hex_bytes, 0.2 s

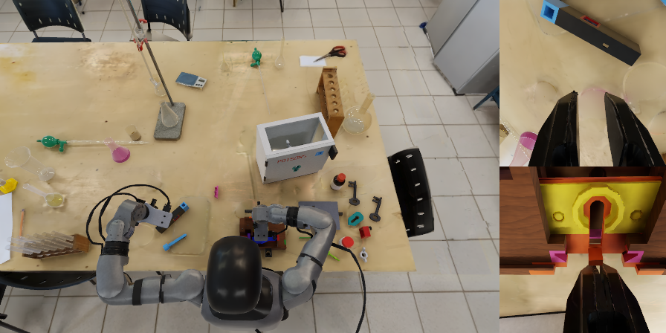R 29 988 278, -1 97 25, -100 -1 -1, 2. L -338 872 256, 2 97 26, -32 25 -91, 19. Camera 1024, -1 90 44, 100 1 0

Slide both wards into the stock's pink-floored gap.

8588097ED800800800FD0800800800800800800C78
